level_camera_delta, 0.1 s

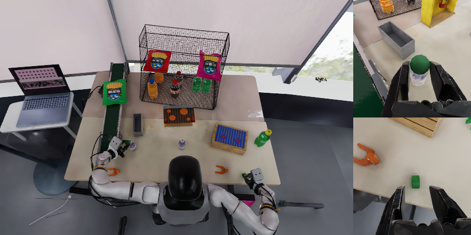R 403 1070 269, -15 76 63, 97 -1 24, 33. L -254 1004 436, 50 46 74, 82 3 -57, 26. Camera 1126, 2 86 51, 100 -2 0

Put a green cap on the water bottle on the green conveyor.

R500500500500500500501 L504500502500501500474
